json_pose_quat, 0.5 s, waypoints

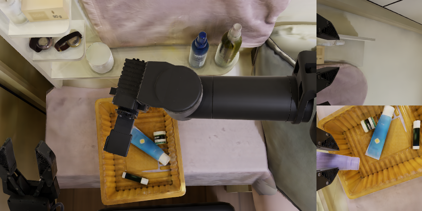R 393 75 120, 15 7 -99, 29 95 11, 33. L 255 244 345, 68 -8 72, -12 -99 0, 55. Camera 165 -4 950, 25 1 -97, -2 -100 -2
{"right": {"position": [0.393, 0.075, 0.120], "rotation": [0.071, 0.148, 0.985, 0.046], "gripper": 0.033}, "left": {"position": [0.255, 0.244, 0.345], "rotation": [0.053, 0.371, -0.024, 0.927], "gripper": 0.055}}

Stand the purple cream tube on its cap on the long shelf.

{"right": {"position": [0.446, 0.044, 0.159], "rotation": [0.358, -0.049, 0.927, 0.106], "gripper": 0.007}, "left": {"rotation": [0.053, 0.371, -0.023, 0.927], "gripper": 0.054}}
